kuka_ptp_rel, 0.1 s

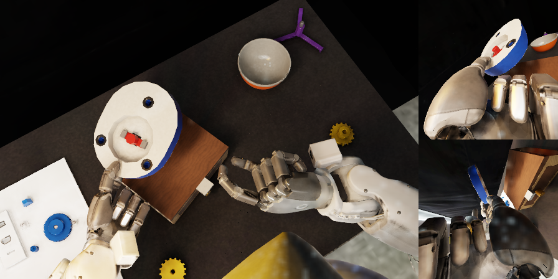R joints -16 -41 79 124 135 -43 -15, 356 -93 247, 91 39 -10, 17 -60 -78, 39, tips -46 -70 196, -43 -120 200, -22 -78 99, -2 -81 93, 16 -87 81. L joints 52 -60 15 115 44 -27 6, 460 77 210, 66 -71 25, 7 -28 -96, 30, tips -44 77 191, -43 120 197, -20 79 100, 0 81 94, 18 85 83. Camera 222 31 955, 26 -15 -95, -50 -86 0

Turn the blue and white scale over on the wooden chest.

R: PTP_REL {A1 0.08, A2 -2.67, A3 -1.03, A4 -0.26, A5 0.00, A6 0.59, A7 -1.53}
R: GRIP(40.2)
L: PTP_REL {A1 0.12, A2 -0.15, A3 -0.29, A4 0.02, A5 -0.41, A6 -0.45, A7 -0.25}
L: GRIP(0.0)
